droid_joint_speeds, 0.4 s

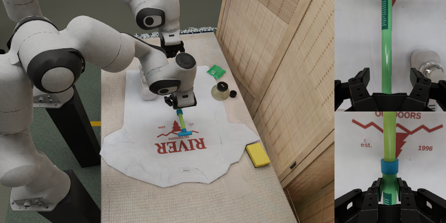R joints 21 22 0 -118 18 144 51, 564 -14 113, 2 20 -98, -100 0 -2, 23. L joints -17 9 10 -124 -15 133 49, 556 158 188, 1 -16 -99, -100 0 -1, 63. Camera 371 -687 995, 12 59 -80, 98 -19 1

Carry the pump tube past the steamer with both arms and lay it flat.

[0.00, 0.00, 0.01, 0.01, -0.01, -0.01, 0.02, 1.00, 0.01, 0.01, -0.01, 0.01, 0.00, 0.00, 0.00, 0.26]
